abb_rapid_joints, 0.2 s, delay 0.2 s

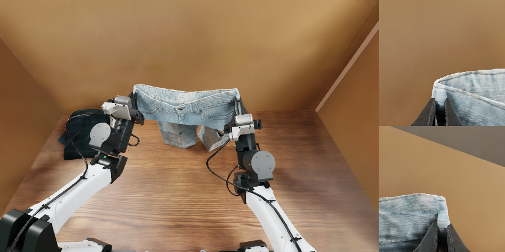R joints 7 67 40 62 0 -22, 357 -199 468, 81 12 57, -8 -95 31, 9. L joints -17 81 53 48 -4 8, 437 135 427, 92 -19 34, -17 -98 -10, 9. Camera -41 -67 838, 64 2 -77, 1 -100 -3
T_ROB_R: MoveAbsJ [7.5,66.5,39.9,61.5,-0.4,-22.0], vmax, fine, tool0;
T_ROB_R: g_MoveTo 8.9;
T_ROB_L: MoveAbsJ [-16.8,81.2,53.2,47.6,-4.3,8.1], vmax, fine, tool0;
T_ROB_L: g_MoveTo 9.1;

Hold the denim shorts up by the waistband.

T_ROB_R: MoveAbsJ [6.1,71.3,44.6,60.4,-0.7,-19.2], vmax, fine, tool0;
T_ROB_R: g_MoveTo 0.0;
T_ROB_L: MoveAbsJ [-18.1,81.2,59.5,47.4,-5.7,14.2], vmax, fine, tool0;
T_ROB_L: g_MoveTo 0.0;
